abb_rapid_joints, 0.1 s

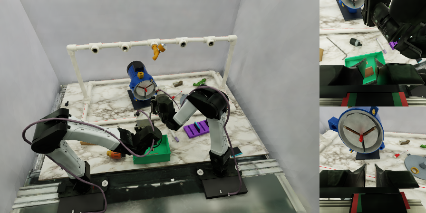R joints 42 107 40 58 29 6, 393 -53 115, 97 22 -14, 21 -98 -3, 22. L joints -84 82 43 -6 -56 -54, 163 -13 134, 87 -31 -39, -23 -94 23, 26. Camera -425 22 886, 71 -9 -70, -12 -99 0
T_ROB_R: MoveAbsJ [41.9,107.3,40.0,58.2,29.4,6.3], vmax, fine, tool0;
T_ROB_R: g_MoveTo 21.8;
T_ROB_L: MoveAbsJ [-84.1,81.7,42.6,-5.9,-55.6,-54.0], vmax, fine, tool0;
T_ROB_L: g_MoveTo 26.3;

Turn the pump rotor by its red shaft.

T_ROB_R: MoveAbsJ [37.5,95.1,38.6,34.6,23.3,10.7], vmax, fine, tool0;
T_ROB_R: g_MoveTo 22.3;
T_ROB_L: MoveAbsJ [-81.2,81.5,38.2,7.6,-58.5,-55.5], vmax, fine, tool0;
T_ROB_L: g_MoveTo 26.8;
